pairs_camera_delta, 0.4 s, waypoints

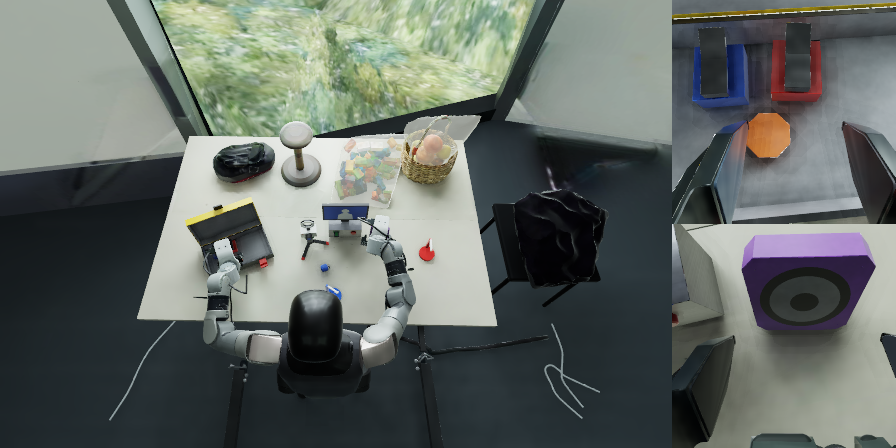R 148 56 1260, 13 -8 99, 98 19 -11, 82. L -366 110 1249, -21 -26 94, 95 -28 14, 51. Camera 1193, 0 -47 -88

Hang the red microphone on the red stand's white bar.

R: position x=+0 y=+0 z=+0 rotation rx=-0.1 ry=+0.0 rz=+0.0 grip=+1 | L: position x=-9 y=-18 z=+34 rotation rx=-0.1 ry=-1.2 rz=+1.1 grip=-1
